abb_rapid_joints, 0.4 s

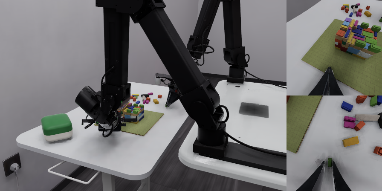R joints 45 99 29 6 10 17, 234 -113 20, 39 17 -91, 41 -91 0, 17. L joints -3 122 39 29 47 47, 346 155 16, 33 -75 -57, -91 -41 1, 0. Camera -72 841 409, 38 -86 -34, -91 -40 0
T_ROB_R: MoveAbsJ [45.0,99.3,28.8,5.6,9.6,17.4], vmax, fine, tool0;
T_ROB_R: g_MoveTo 17.3;
T_ROB_L: MoveAbsJ [-2.9,122.5,39.2,29.2,46.6,47.3], vmax, fine, tool0;
T_ROB_L: g_MoveTo 0.0;

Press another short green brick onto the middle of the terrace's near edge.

T_ROB_R: MoveAbsJ [44.8,100.1,28.7,6.3,9.7,17.5], vmax, fine, tool0;
T_ROB_R: g_MoveTo 16.6;
